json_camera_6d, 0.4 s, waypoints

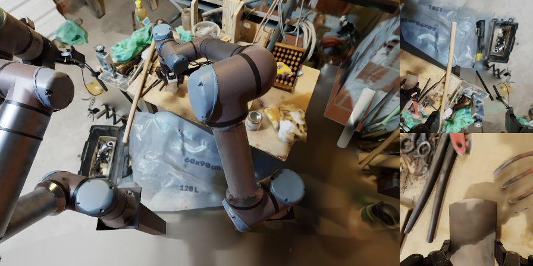R -136 -242 1138, 2 46 89, 96 24 -14, 60. L -418 -214 728, -1 0 100, -100 6 -1, 87. Camera 962, -2 -46 -89
{"right": {"position": [-0.136, -0.242, 1.138], "rotation": [0.275, -0.854, 0.441, 0.961, 0.237, -0.142], "gripper": 0.060}, "left": {"position": [-0.418, -0.214, 0.728], "rotation": [0.057, 0.998, 0.002, -0.998, 0.057, -0.013], "gripper": 0.087}}

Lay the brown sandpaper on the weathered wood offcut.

{"right": {"position": [-0.033, -0.362, 1.149], "rotation": [0.673, -0.659, 0.337, 0.740, 0.589, -0.325], "gripper": 0.020}, "left": {"position": [-0.418, -0.214, 0.728], "rotation": [0.057, 0.998, 0.002, -0.998, 0.057, -0.013], "gripper": 0.088}}
